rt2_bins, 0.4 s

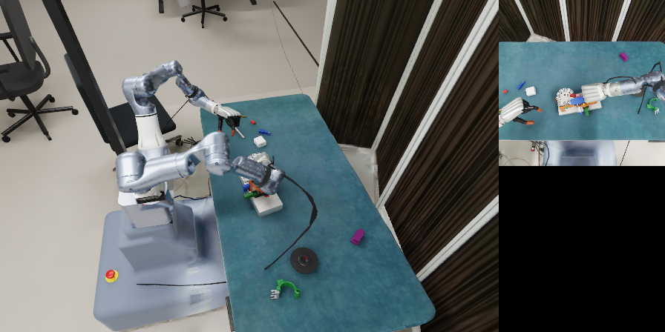R 424 -80 189, -4 -24 -97, -20 95 -22, 42, tips -23 94 112, -39 129 134, -34 77 77, -48 82 64, -65 80 58. L 313 197 208, -24 -79 -56, 65 -56 51, 65, tips -3 86 129, 11 139 149, 13 82 71, 32 78 72, 49 80 66. Camera 225 -829 1142, 12 65 -75, 98 -19 -1

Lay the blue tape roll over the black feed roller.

0 127 135 125 131 130 128 255 128 128 128 128 128 128 128 128 128 128 128 128 128 128 128 128 128 128 128 128 128 83 128 128 128 128 128 128 128 128 128 128 128 128 128 128 128
